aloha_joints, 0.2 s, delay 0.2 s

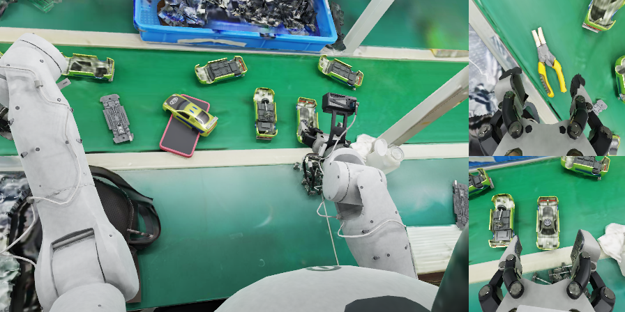R joints -85 -77 79 -105 -83 24 45, 496 -261 82, 81 -15 -57, -18 -98 0, 86. L joints 46 -93 -110 -68 108 41 -79, 535 411 83, 24 33 -91, 86 -50 5, 75. Camera 96 186 851, 38 -26 -89, -13 -96 23
[0.811, -1.628, -1.923, -1.193, 1.892, 0.722, -1.373, 0.62, -1.489, -1.341, 1.378, -1.840, -1.443, 0.425, 0.785, 0.72]

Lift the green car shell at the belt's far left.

[0.638, -1.661, -2.134, -0.951, 1.958, 0.864, -1.389, 0.62, -1.489, -1.341, 1.377, -1.839, -1.443, 0.425, 0.785, 0.72]
